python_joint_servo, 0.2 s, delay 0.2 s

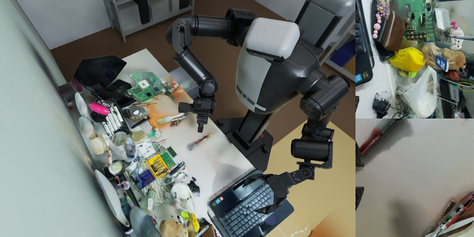R joints -109 -22 134 -134 148 -48 -30, 281 -91 65, 1 -1 -100, -66 -75 0, 27. L joints 19 10 29 -153 -13 73 -55, 380 337 194, 78 -22 -58, -27 -96 0, 92. Camera 701 301 1085, -30 -43 -85, -82 57 0
right.servo_j([-1.905, -0.384, 2.336, -2.347, 2.591, -0.838, -0.518])
right.gripper.move(0.027)
left.servo_j([0.336, 0.178, 0.500, -2.672, -0.227, 1.282, -0.955])
left.gripper.move(0.092)

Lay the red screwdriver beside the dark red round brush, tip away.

right.servo_j([-1.799, -0.501, 2.191, -2.322, 2.375, -1.040, -0.410])
right.gripper.move(0.028)
